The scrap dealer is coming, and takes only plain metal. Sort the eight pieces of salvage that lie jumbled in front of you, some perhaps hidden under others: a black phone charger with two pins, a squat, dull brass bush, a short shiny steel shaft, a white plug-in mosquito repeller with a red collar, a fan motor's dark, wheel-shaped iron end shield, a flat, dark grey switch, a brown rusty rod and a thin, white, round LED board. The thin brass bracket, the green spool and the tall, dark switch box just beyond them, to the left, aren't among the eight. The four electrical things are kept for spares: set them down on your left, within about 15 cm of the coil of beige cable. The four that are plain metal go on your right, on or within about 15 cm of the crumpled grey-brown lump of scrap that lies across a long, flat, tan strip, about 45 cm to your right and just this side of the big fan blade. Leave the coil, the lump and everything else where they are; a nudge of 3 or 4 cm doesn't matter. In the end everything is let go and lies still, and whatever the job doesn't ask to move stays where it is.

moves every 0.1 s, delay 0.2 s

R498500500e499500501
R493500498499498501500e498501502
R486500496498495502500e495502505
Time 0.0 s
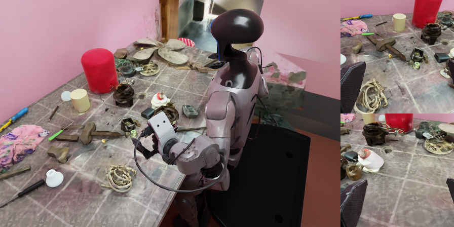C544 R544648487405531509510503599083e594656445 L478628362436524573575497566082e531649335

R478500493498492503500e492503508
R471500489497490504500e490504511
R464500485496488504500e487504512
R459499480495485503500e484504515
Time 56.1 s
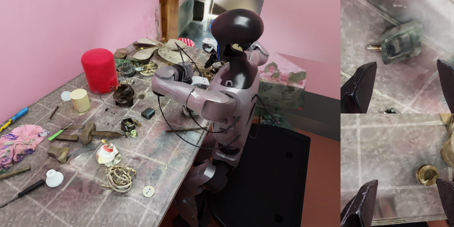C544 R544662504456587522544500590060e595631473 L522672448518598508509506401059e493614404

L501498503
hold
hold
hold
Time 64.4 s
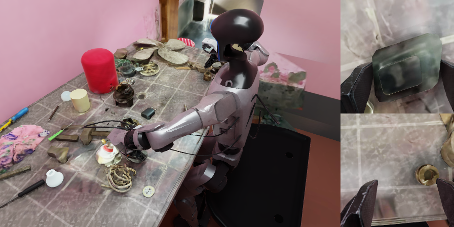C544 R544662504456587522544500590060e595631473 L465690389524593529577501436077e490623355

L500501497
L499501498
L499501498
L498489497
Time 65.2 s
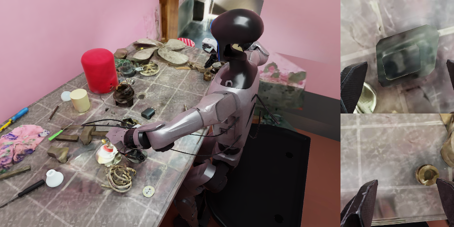C544 R544662504456587522544500590060e595631473 L464684387521594528577502436078e491619352

L504448503501501498492
L504458504501501498491
L503468503501501498495
L502482503
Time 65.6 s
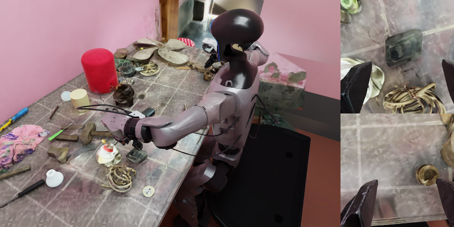C544 R544662504456587522544500590060e595631473 L464666387521594528577502436067e494612349

L501491504
L501497504
L500497504
L500497504
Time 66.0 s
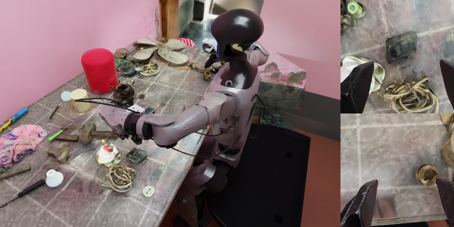C544 R544662504456587522544500590060e595631473 L464662386522593528577501436065e494611348

L500497504
L500498503
L500499502
hold
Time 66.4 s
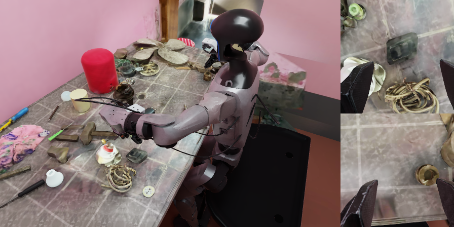C544 R544662504456587522544500590060e595631473 L464662387523593528577501436065e494611348

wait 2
L499500503e499500501
L497502511501499500500e495501506
L493505522e490503513
L490509532501496500500e485506521
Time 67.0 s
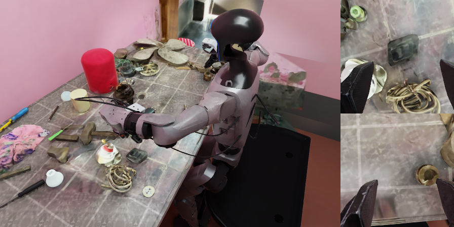C544 R544662504456587522544500590060e595631473 L464662389523593529576501435065e493611350

L488513542501495500500e482508529
L489514550501494500500e482509535
L491516556500494500500e483511541
L495517559500493500500e486511544
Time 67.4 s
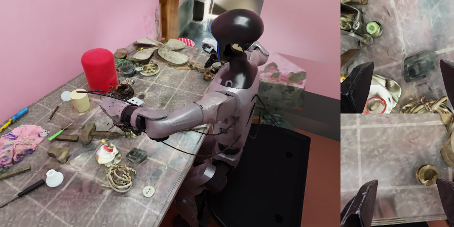C544 R544662504456587522544500590060e595631473 L462666404524592530577501436065e488613360

L499518561500493501500e491512546
L505519558499492501500e496512546
L509518555498493502500e500511545
L512517549498493502500e504510541
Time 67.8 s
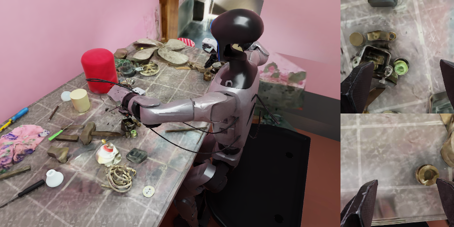C544 R544662504456587522544500590060e595631473 L464672427523592531579501439065e484618376

L514515542498494502500e506509537
L513512533498495502500e507507530
L510509524498496502500e507505523
L504505514498497502500e505503514
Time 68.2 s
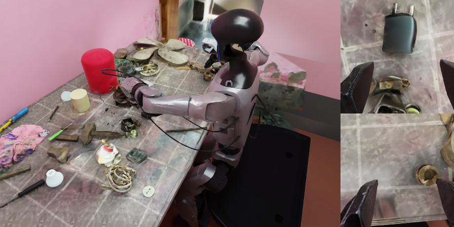C544 R544662504456587522544500590060e595631473 L471678443521593530582500443065e486621389

L499502505499498502500e502500506
L496500500
L495500498
L495499498
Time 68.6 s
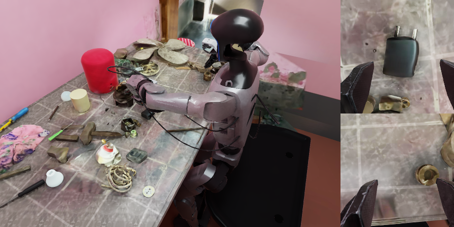C544 R544662504456587522544500590060e595631473 L473680447521593530584499445065e487622394

L496499498
L496499499
L497499499
L498500499
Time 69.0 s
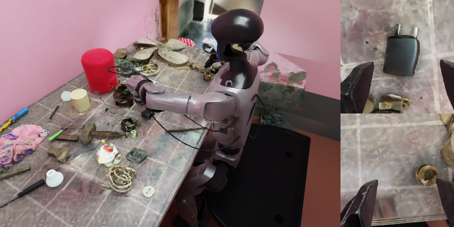C544 R544662504456587522544500590060e595631473 L472680447520593530584500445065e487622394

hold
hold
L500505501500506501500
L501510503500512500500
L500515503500510500500
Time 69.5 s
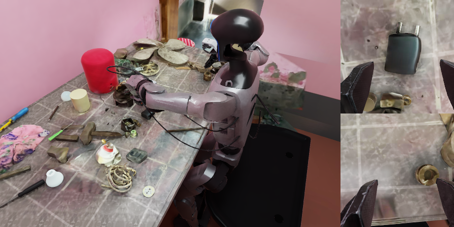C544 R544662504456587522544500590060e595631473 L472680447519593530583501444065e488623395

L499517500500505500500
L499518499
L500514499
L501513500
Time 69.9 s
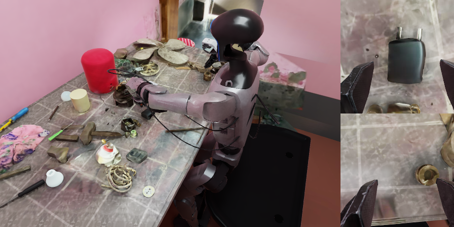C544 R544662504456587522544500590060e595631473 L473685449522593529578501437065e489627397

L500514499
L501514499
L500512498
L500508498499499500460
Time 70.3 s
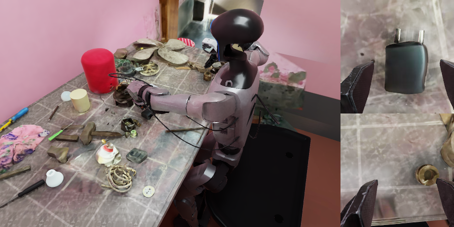C544 R544662504456587522544500590060e595631473 L473688449522593529577501437065e491629399

L501506498499500500460
L501504497498500500460
L501504497498500500460
L501504497498500500460
